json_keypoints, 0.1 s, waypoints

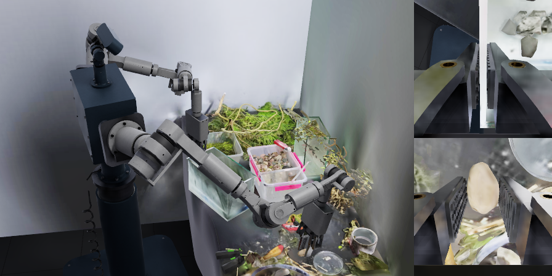R 499 -477 32, -19 -3 -98, 11 -99 1, 26. L 293 22 147, 0 0 -100, 28 -96 0, 5. Camera -264 -1452 1315, 31 76 -56, 93 -38 0
{"right": {"points": [521.6, -472.9, 149.7, 496.9, -453.9, 31.5, 501.9, -499.8, 32.1]}, "left": {"points": [293.2, 22.6, 266.6, 296.3, 10.4, 146.6, 289.4, 34.2, 146.6]}}

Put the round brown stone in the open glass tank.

{"right": {"points": [505.4, -418.1, 228.2, 483.0, -410.6, 110.1, 484.8, -430.5, 110.2]}, "left": {"points": [293.0, 22.7, 266.6, 295.6, 12.7, 146.6, 290.0, 31.9, 146.6]}}
